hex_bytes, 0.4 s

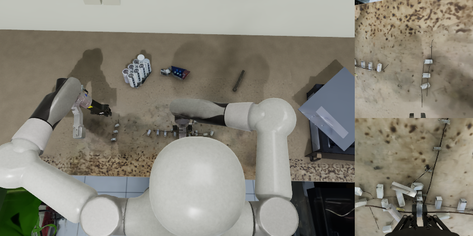R 32 1188 389, 3 100 0, -100 3 0, 9. L -304 1104 448, 41 91 1, -91 41 -3, 12. Camera 1220, 1 93 36, 100 -1 0

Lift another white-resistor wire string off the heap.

8027F76A2800800800FFF8018047FE800800800D00
